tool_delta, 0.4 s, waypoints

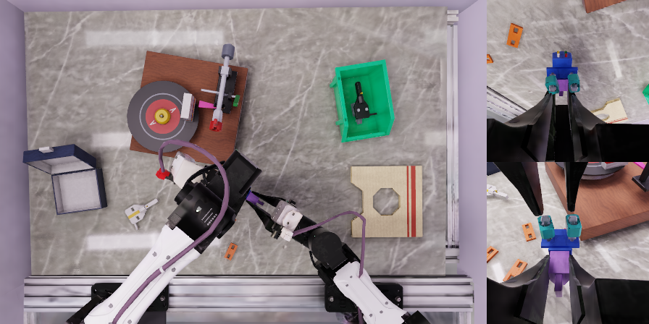R 18 758 -89, -86 12 50, 51 2 86, 20. L -18 702 -72, 3 100 8, 46 -8 89, 21. Camera 856, -1 100 0, 100 1 0

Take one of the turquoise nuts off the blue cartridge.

R500500500500500500480 L498490500509496497499
